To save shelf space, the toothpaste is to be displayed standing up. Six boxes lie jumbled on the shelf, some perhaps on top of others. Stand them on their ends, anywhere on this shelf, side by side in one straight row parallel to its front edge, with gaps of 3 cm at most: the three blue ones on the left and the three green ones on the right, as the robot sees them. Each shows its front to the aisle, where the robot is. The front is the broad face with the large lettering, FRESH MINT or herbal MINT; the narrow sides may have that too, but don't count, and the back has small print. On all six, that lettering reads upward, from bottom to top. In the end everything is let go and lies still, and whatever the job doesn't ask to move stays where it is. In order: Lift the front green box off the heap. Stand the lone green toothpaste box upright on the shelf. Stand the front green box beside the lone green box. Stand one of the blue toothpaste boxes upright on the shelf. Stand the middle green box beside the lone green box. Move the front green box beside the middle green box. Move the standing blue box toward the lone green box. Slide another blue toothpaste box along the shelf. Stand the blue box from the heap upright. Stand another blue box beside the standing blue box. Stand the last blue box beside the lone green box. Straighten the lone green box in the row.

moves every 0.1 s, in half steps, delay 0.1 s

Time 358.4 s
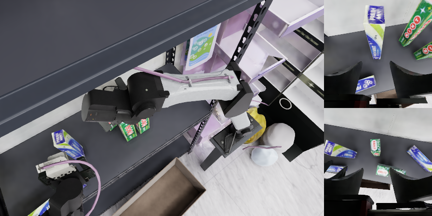C562 R458640323444566550568503573074 L424669290461532586591503540077

R480542507489492484500
R484544508492494484500
R488540503494494485500
R489538502494494488500
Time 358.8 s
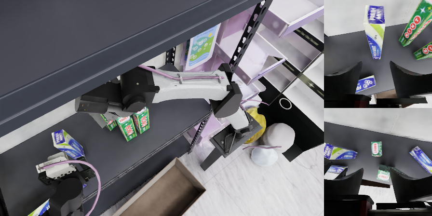C562 R455642326446570547568503574074 L424669290461532586591503540077

R492536501494494488500
R490534503494496488500
R489536502494496488500
R490536500496496489500
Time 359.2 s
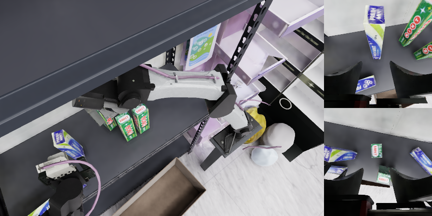C562 R453643328447571545567503574074 L424669290461532586591503540077

R495534496496496489500
R499530494497496490500
R502528491497496490500
R503528492497496490500
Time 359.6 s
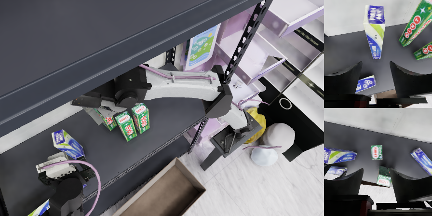C562 R452644328447572545567503574074 L424669290461532586591503540077

R503528492497496490500
R503528492497496490500
R503528492497496490500
R503528492497496490500
R502526494497498490500
R504526495499498492500
R501524496498498493500
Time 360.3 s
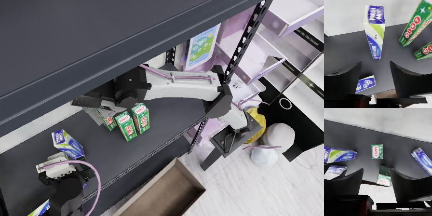C562 R452645328448573544566503575074 L424669290461532586591503540077

R501522496498498493500
R502524497499498492500
R502524497499498492500
R502522497499498492500
R502522497498500493500
R502522497498500493500
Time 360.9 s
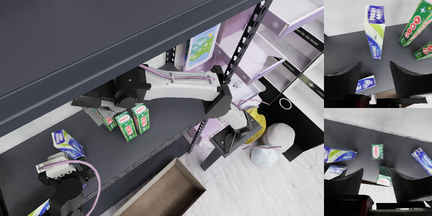C562 R452645328447573544566503575074 L424669290461532586591503540077

R502522497499500494500
R502522497499500494500
R502522497498500493500
R504522498499500492500
R504522498499500492500
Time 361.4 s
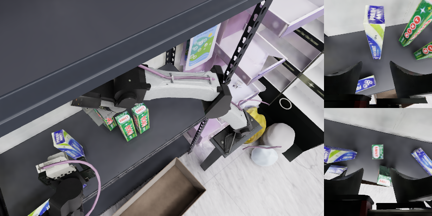C562 R452645328447573544566503575074 L424669290461532586591503540077

R502520497499500494500
R501518496
R502518497
R502518497
R502518497
R491536508499500494500
R481554518498498493500
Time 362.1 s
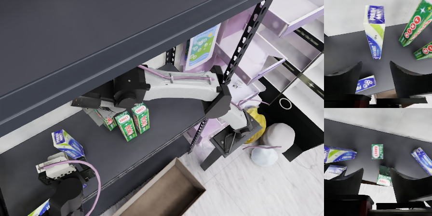C562 R451645328446572544566504575074 L424669290461532586591503540077

R478572526498498489500
R480578527500498487500
R481576518500496487500
R485578514499496484500
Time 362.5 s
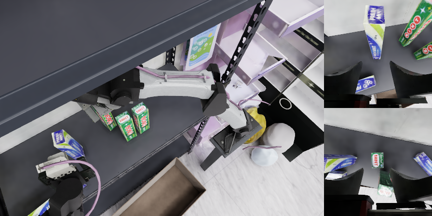C562 R446651333446571544567505574074 L424669290461532586591503540077

R490572510498496486500
R491564508498496489500
R495556506498496489500
R498552503498496489500
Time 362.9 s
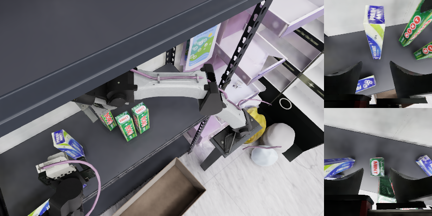C562 R443656336446572544567504574074 L424669290461532586591503540077

R500548500498498489460
R504548498500498487460
R505544496500498487460
R505542496498498489463
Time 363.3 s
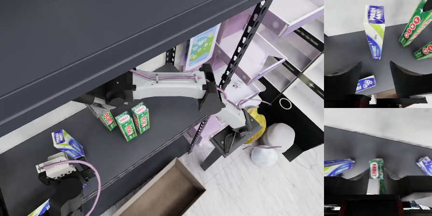C562 R442657336446572544566504575037 L424669290461532586591503540077

R505542496498498489463
R505542496498498489463
R510530497498498489490
R514518495498498489490
R522496497498498489490
R528470496498498489490
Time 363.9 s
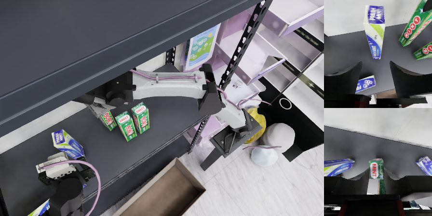C562 R444657336448573544566503575037 L424669290461532586591503540077

R517474498499498494490
R497476498
R494482498498500506490
R496482499
